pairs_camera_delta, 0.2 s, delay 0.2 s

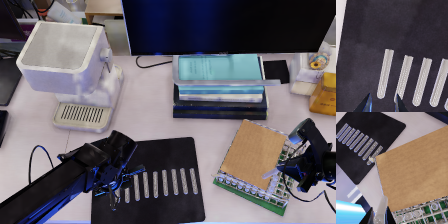R 259 122 727, -65 13 75, 64 -43 64, 10. L -138 184 836, -3 32 95, 94 -30 14, 22. Camera 866, -4 -54 -84

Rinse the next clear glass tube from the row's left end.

R: position x=+16 y=+11 z=+9 rotation rx=+0.8 ry=+4.8 rz=-12.4 grip=-5 | L: position x=-2 y=+9 z=+8 rotation rx=-0.7 ry=+3.0 rz=+7.1 grip=-1
